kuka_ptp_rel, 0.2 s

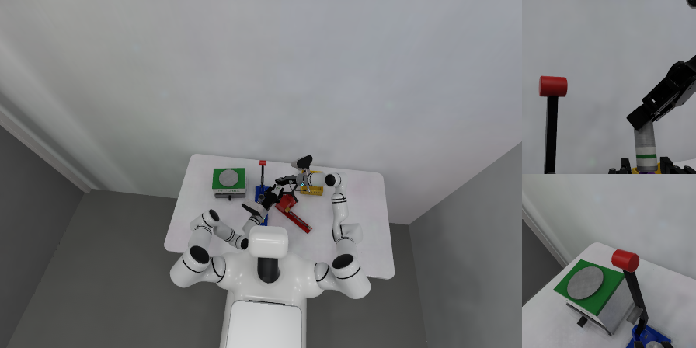R joints 48 109 -73 -74 55 83 -16, 474 -37 229, 34 63 -70, 62 -71 -33, 21. L joints -58 -114 14 -67 49 77 26, 453 -32 181, 87 -49 -7, -49 -87 12, 36. Camera -170 18 1379, 51 3 -86, 6 -100 0

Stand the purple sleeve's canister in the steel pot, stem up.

R: PTP_REL {A1 0.02, A2 -0.05, A3 0.04, A4 0.05, A5 -0.03, A6 -0.04, A7 0.02}
R: GRIP(9.4)
L: PTP_REL {A1 0.03, A2 -0.01, A3 0.02, A4 0.05, A5 0.03, A6 0.00, A7 -0.01}
L: GRIP(39.7)
